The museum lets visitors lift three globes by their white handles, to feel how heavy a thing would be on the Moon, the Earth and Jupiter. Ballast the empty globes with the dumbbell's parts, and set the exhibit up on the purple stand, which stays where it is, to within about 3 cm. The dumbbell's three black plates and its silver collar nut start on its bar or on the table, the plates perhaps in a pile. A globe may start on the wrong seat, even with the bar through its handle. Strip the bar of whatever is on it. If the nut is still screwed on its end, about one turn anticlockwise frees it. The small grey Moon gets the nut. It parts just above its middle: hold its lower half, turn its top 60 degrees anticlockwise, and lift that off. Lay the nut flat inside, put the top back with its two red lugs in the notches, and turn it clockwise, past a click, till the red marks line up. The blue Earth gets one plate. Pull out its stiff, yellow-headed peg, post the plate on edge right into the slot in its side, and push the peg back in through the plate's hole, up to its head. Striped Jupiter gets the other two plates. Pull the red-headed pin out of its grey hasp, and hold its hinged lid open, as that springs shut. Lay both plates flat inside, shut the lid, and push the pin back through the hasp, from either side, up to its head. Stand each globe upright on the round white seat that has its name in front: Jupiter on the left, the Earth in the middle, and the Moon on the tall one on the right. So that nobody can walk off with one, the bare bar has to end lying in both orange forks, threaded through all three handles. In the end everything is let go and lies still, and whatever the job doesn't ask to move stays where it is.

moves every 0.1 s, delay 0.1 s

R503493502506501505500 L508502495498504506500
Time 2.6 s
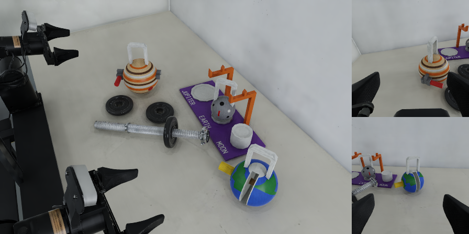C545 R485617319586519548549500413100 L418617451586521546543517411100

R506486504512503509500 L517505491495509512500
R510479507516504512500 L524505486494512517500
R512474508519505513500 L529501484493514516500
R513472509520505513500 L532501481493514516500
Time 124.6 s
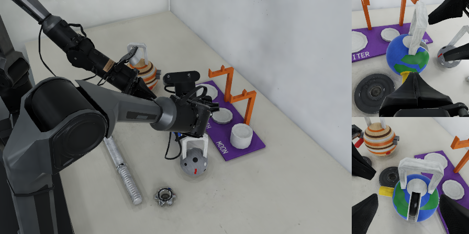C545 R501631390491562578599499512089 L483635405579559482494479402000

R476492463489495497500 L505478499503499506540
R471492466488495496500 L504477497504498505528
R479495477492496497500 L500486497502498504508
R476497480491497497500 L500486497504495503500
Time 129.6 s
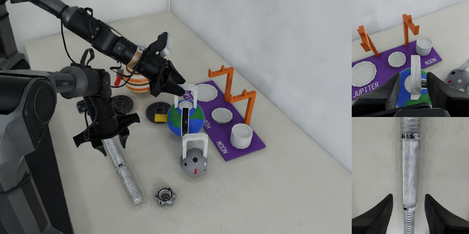C545 R455653374503600502588497547046 L503626404578562496495500400039

L511499498
L508497499
L507496499
L506495499499501497500
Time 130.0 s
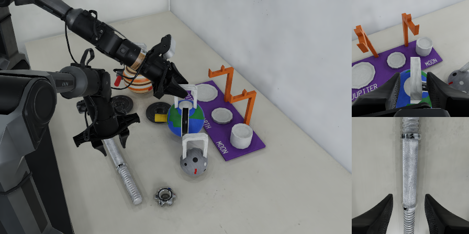C545 R455653374503600502588497547046 L504627404578563496495500400039

L506494499499501497500
L505494499499501498461
L505495499499501498461
L504496499499501498476
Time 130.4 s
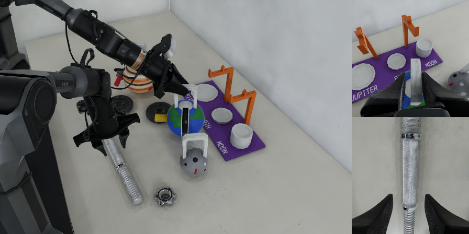C545 R455653374503600502588497547046 L505626403579562495494500400014

L503497500499500499487
L502497501499500499487
L502497501500500499487
L502498501
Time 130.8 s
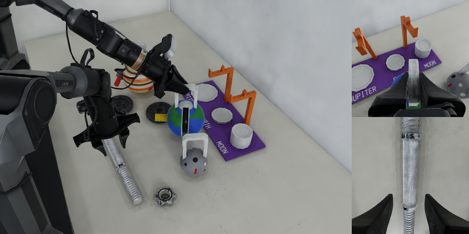C545 R455653374503600502588497547046 L505626403579561495494499400014

L502498500
L501498500
L501498500
hold
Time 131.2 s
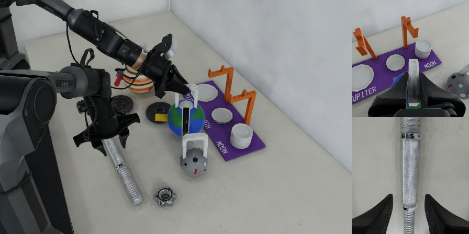C545 R455653374503600502588497547046 L505626403579561495494499400014

L501498500
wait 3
L500483500
L501467500499500498490
L506462502499496498490
L512458504498491497490
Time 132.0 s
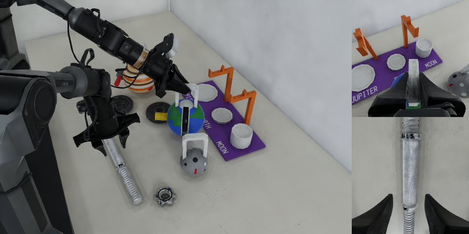C545 R455653374503600502588497547046 L505626404577564496495501400014

L519458503497487495490
L521461502497486494490
L516468497497489494490
L513472496498490494490
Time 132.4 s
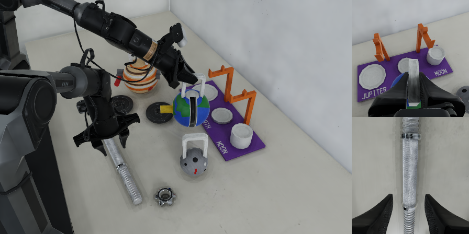C545 R455653374503600502588497547046 L511621409576565509511502401014

L511474496498490494490
L510473497498490494490
L508472496498493493490
L507472496498493493490
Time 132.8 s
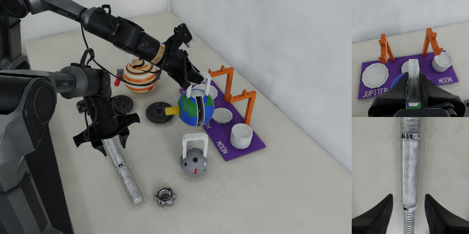C545 R455653374503600502588497547046 L515622410573565520525501403014

L507472497499492493490
L508472497499490494490
L507473497499492494490
L504473496499495494490
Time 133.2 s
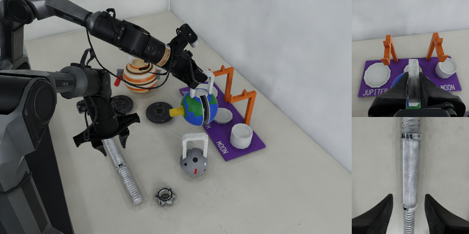C545 R455653374503600502588497547046 L517622411571565527535501406014

L501473495500499494490
L500472495500500494490
L501471494500501494490
L501471494500501494490
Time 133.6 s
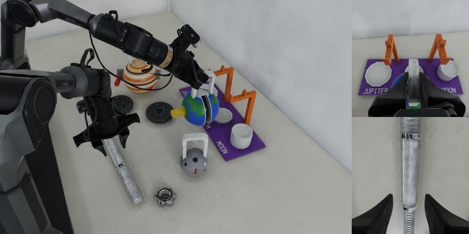C545 R455653374503600502588497547046 L517622412570565529537501407014

L500472494500501494490
L500475495500501495490
L500480497500501495490
L500486499499500497490
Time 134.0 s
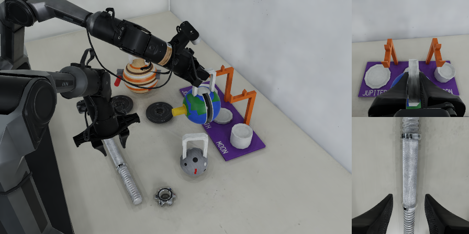C545 R455653374503600502588497547046 L518617410573562528536500407014

L500493501
hold
L500502501
L500502501
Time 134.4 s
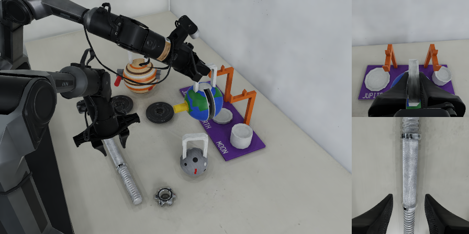C545 R455653374503600502588497547046 L518615410574561528536499407014

L500502500
L500502501
L500502501
hold
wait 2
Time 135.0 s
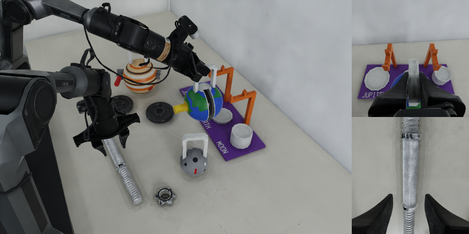C545 R455653374503600502588497547046 L518615410574561528537499407014

L510505505500499499490
L521508510
L528508514
L530509515
L527507512
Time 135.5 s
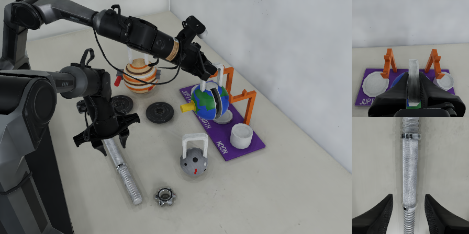C545 R455653374503600502588497547046 L525617414574560529538498408014

L523505508500500499490
L518504506
L515504504
L512507502
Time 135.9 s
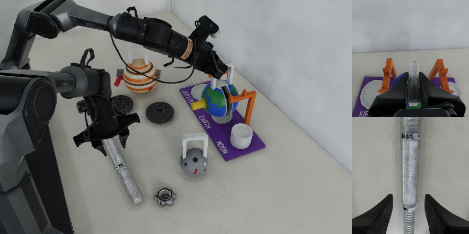C545 R455653374503600502588497547046 L531618417574560530539499408014

L509510501
L506509500
L504508500
L504507499
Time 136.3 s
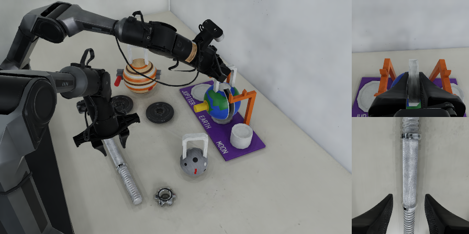C545 R455653374503600502588497547046 L533622417573561530539499408014

L504507498499501499490
L503509498
L503509498
L503507499
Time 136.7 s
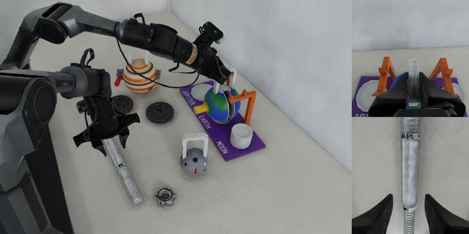C545 R455653374503600502588497547046 L533623417573561530539499408014

L502506499
L502506499
L502506499
L502506499
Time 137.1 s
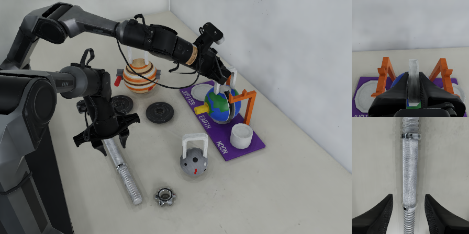C545 R455653374503600502588497547046 L533623417573561530539498408014

L501506499
L501505500
L500505500
L500505500
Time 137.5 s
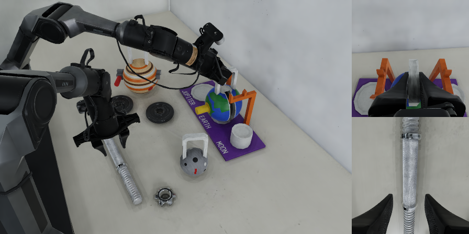C545 R455653374503600502588497547046 L534623417574560529538499407014

L500505500
L500504500
L500504499
L500504499
L500504499
L500503500
L500503500
L500503500
L500503499
L500503500
L500502500
L500502500
L500502500
L500502500
L500502500
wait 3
R501515500 L500502500500500501527
R503529501500501500500 L499501500500500501527
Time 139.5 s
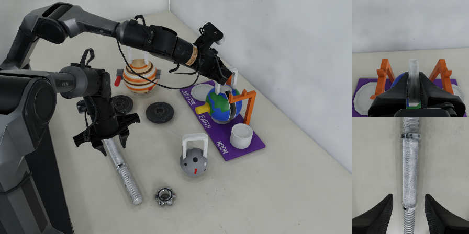C545 R455653373503600502588497547046 L534623417575560529538498407017

R504533500 L498502500500500502519
R503530501 L495507502501499504500
R503526502 L495507502501499503500
R503517501 L496506503502499503500
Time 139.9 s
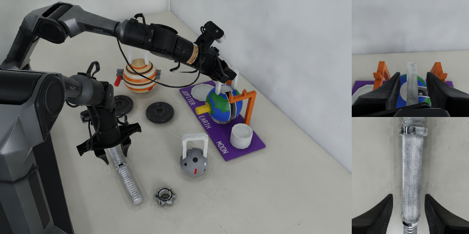C545 R455662373502600500588498547046 L535622416576559527537496407039

R503509500 L496505503501499503500
R503504500 L486495497
R502502500 L477484491
R502502500 L473477488
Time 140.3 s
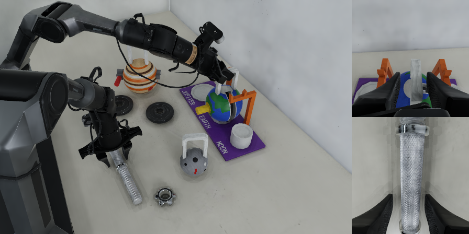C545 R455665373502600501588498547046 L532623417574561529538498407039

R502502500501501499460 L482479488
R502502499501501499460 L492486492
R501501499501501500470 L497494497
R500501499500501500476 L498498499
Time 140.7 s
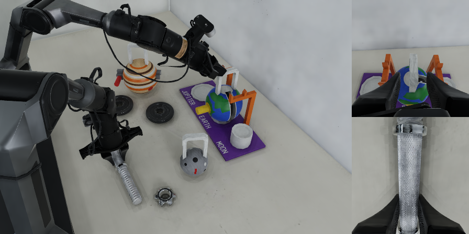C545 R456665374503600501588497547024 L527617414574561528538497407039

R501501499500500500476 L499498499
R501501499500501500476 L499497499
L499497499
L500497498
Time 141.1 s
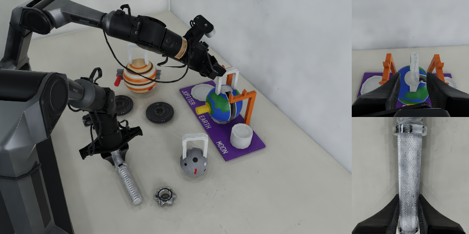C545 R456665374503600502588496547024 L527617414574561529538498408039

R500496501501501500490 L500498498
R500491503
R500485503
R500479502
